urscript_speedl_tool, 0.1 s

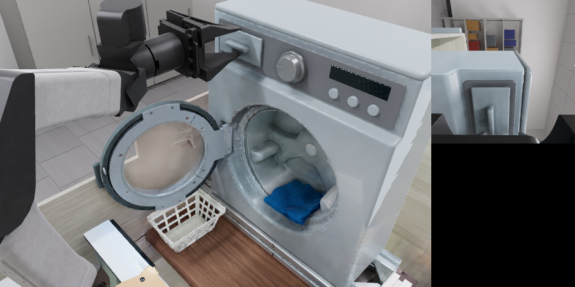R 30 247 611, 75 -2 66, -2 -100 -2, 43. Camera 688, 0 60 80, 100 0 0

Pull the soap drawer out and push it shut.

speedl(in_tool([0.014, -0.011, 0.022, 0.00, 0.00, 0.00]), a=5)
rq_move(102)
